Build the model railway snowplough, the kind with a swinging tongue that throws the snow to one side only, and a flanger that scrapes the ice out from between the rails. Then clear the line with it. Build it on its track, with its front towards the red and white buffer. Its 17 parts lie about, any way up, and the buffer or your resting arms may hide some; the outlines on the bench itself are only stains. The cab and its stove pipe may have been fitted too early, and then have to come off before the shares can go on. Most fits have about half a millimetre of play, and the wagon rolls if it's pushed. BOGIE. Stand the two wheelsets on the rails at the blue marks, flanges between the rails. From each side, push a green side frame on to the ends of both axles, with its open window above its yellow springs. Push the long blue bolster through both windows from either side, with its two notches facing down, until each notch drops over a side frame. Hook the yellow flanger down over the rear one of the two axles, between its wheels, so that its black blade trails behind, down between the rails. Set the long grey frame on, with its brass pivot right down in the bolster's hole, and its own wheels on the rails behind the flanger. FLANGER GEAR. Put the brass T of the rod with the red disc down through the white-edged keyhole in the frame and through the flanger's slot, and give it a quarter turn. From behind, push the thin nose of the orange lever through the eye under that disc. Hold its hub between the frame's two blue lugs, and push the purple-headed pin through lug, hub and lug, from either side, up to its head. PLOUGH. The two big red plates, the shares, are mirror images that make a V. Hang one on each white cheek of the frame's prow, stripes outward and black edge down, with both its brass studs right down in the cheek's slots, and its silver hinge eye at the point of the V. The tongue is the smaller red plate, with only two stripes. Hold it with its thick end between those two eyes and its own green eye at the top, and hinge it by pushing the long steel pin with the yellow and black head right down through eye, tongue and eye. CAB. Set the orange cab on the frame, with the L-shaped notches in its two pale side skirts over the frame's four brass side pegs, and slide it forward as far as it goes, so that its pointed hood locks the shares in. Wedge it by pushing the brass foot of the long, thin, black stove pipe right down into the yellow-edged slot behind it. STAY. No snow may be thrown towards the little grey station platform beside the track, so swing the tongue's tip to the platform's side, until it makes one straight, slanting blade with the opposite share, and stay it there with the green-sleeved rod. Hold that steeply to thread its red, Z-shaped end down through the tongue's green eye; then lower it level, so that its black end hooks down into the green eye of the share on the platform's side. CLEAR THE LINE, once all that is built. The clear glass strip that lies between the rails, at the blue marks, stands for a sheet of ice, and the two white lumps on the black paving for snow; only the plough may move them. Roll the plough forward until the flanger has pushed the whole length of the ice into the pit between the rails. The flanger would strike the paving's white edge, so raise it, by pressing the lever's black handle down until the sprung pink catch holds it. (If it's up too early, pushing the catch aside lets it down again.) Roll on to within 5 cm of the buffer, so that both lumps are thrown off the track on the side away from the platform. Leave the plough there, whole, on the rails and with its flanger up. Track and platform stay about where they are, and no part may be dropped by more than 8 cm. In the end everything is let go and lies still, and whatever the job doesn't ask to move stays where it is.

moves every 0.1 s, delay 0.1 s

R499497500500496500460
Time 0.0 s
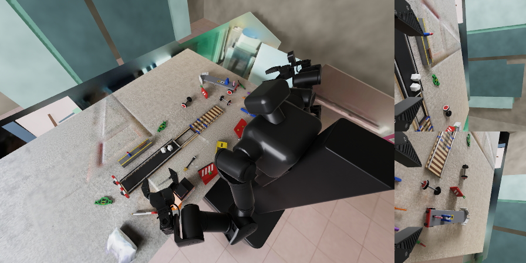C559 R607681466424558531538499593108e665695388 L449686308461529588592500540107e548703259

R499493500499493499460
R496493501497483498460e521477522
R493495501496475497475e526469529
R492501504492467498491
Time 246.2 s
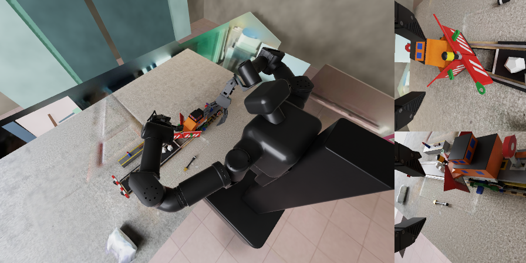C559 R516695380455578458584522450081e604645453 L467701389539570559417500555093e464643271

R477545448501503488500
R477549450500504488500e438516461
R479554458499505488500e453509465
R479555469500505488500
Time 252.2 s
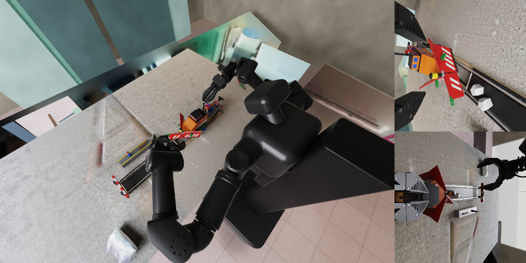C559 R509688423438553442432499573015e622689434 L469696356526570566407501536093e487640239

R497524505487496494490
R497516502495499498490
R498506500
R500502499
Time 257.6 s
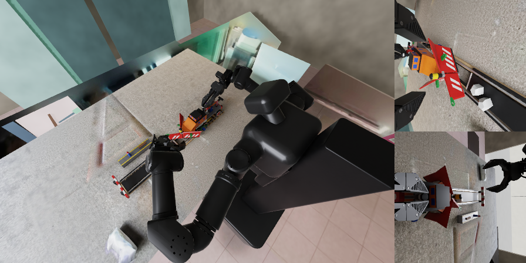C559 R508701421439549438429501570015e625693429 L469696356526570566407501536093e487640239

R501507498501500500490
R501506499
R501504499
R500503500
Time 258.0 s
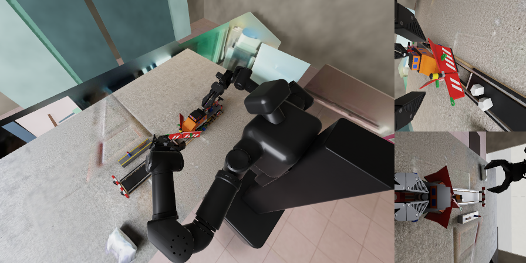C559 R508702421439550438429499570015e626693429 L469696356526570566407500536093e487640239

R500503500
R500503500
R500503500
R500502500
hold
R501501500500500500515
R501501500500500500515
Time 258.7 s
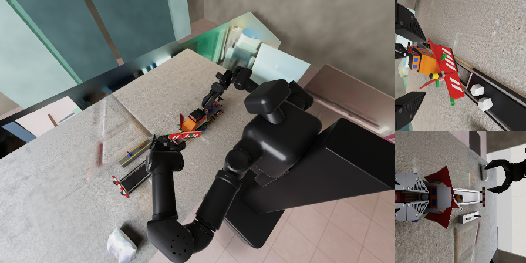C559 R509702421439550439429499570015e626693429 L469696356526570566407500536093e487640239

R501501500500500500512
R500499500500500500505
hold
hold
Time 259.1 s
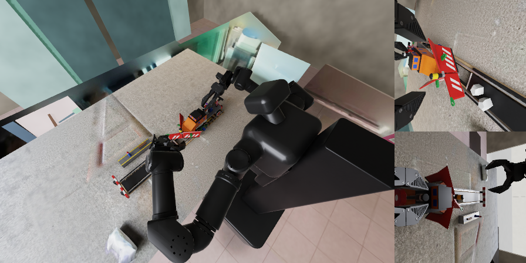C559 R509703421439550439429500570028e626694429 L469696356526570566407500536093e487640239

hold
R504496504500500501533
R507493508500500501533
R515488514500500500524
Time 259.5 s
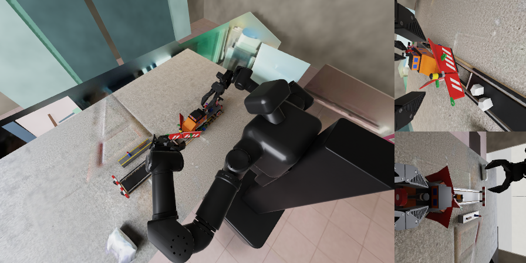C559 R510702422438550439429499571044e627693429 L469696356526570566407500536093e487640239

R520484519500500500509
R519480527507504499500
R517479530513508499500
R511483539528515498500
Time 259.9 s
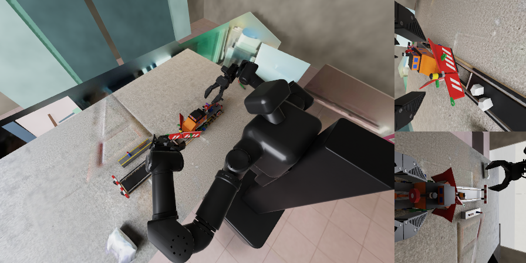C559 R517695431437554444432496573060e632688433 L469696356526570566407500536093e487640239

R508491546539521495500
R510497545544517489500
R511502547546513484500
R516507552543505479500
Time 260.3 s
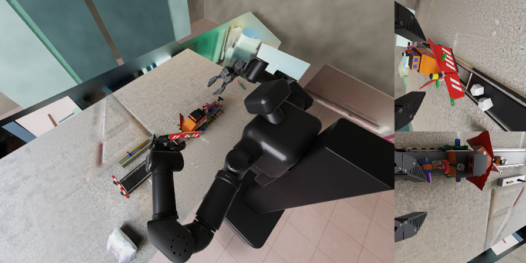C559 R521693453437577502451458576060e638675442 L469696356526570566407500536093e487640239

R521513554540498474500
R529518563533490471500
R535524563526484468500
R541523564517481473500
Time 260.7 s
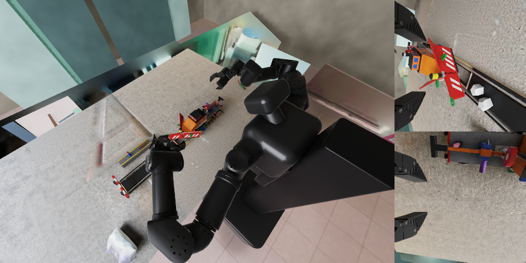C559 R530698475464584541427447544060e637656450 L469696356526570566407500536093e487640239

R526515534506488485500
R530513538505488486500
R518511523503488489500
R531514533500489489500
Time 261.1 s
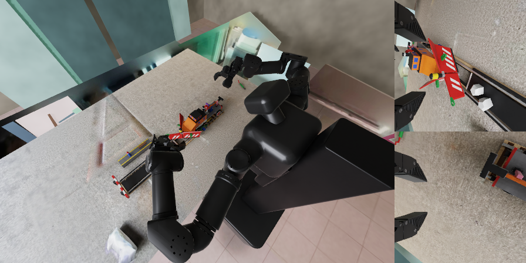C559 R541706491476586545408465519060e645649450 L469696356526570566407500536093e487640239

R520512519499488492500
R532513533500488490500
R520511520499488492500
R534513531498489491500e499502500
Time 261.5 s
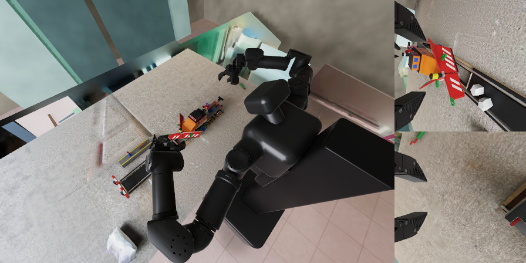C559 R551711501480589540402478500060e648646449 L469696356526570566407500536093e487640239

R523511518498489493500e497504501
R533515528498489492500
R521512517497489494500
R536513526497490493500
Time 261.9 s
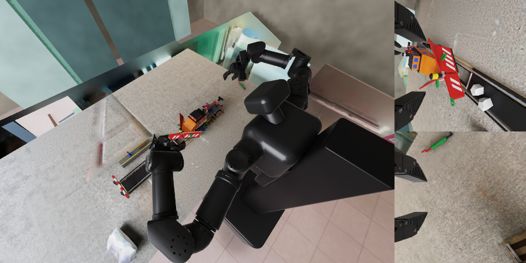C559 R563717510484593534402489483060e646647450 L469696356526570566407500536093e487640239

R547519529496483491500
R561522534496487492500
R557519528496490495500
R548519520497494496500
